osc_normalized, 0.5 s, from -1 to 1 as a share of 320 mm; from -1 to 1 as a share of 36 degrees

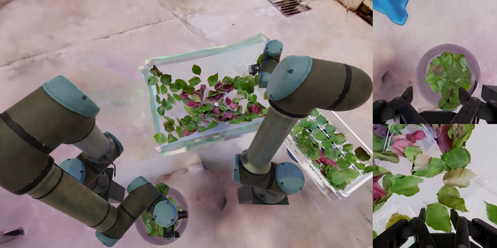R 576 -453 455, 20 -20 -96, 98 3 20, 51. L -131 41 372, 0 0 -100, -8 100 0, 85. Camera -164 -12 1363, 45 -1 -89, 1 -100 2

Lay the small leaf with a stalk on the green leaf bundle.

[0.000, 0.002, 0.016, 0.000, 0.000, 0.000, -0.18, 0.000, 0.000, 0.000, 0.000, 0.000, 0.000, -0.95]
